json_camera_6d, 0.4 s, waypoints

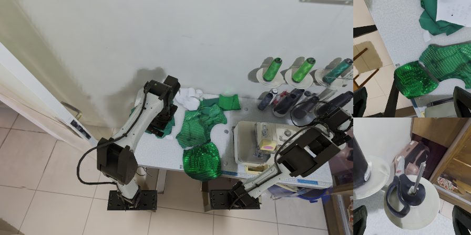R 724 59 909, 80 8 59, 32 77 -55, 93. L -56 32 837, -1 46 89, 42 -80 42, 98. Camera 1048, 0 -46 -89
{"right": {"position": [0.724, 0.059, 0.909], "rotation": [0.503, -0.632, -0.590, 0.325, 0.770, -0.549], "gripper": 0.093}, "left": {"position": [-0.056, 0.032, 0.837], "rotation": [-0.906, -0.379, 0.187, 0.423, -0.803, 0.420], "gripper": 0.098}}

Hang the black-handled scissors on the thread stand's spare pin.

{"right": {"position": [0.713, 0.055, 0.896], "rotation": [0.518, -0.621, -0.588, 0.318, 0.778, -0.542], "gripper": 0.095}, "left": {"position": [-0.056, 0.032, 0.837], "rotation": [-0.906, -0.379, 0.187, 0.423, -0.803, 0.421], "gripper": 0.098}}
